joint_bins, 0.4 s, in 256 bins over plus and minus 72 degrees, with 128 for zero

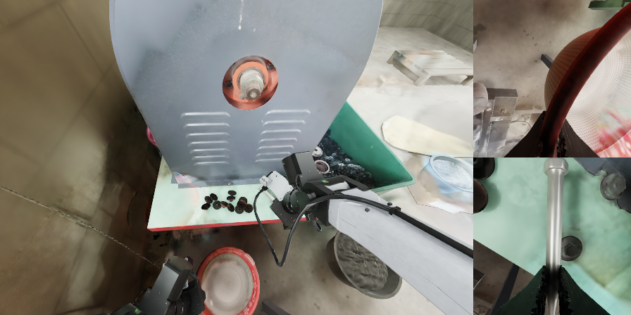R joints 8 95 57 -36 0 -29, 335 -174 49, 26 3 -97, 58 -80 13, 12. L joints -29 89 11 3 19 -50, 130 79 -62, 4 -41 -91, 29 -87 40, 10. Camera 176 2 551, 57 -9 -82, -9 -99 5

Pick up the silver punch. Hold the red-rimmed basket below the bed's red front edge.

126 135 133 133 119 87 0 110 154 135 158 115 101 0
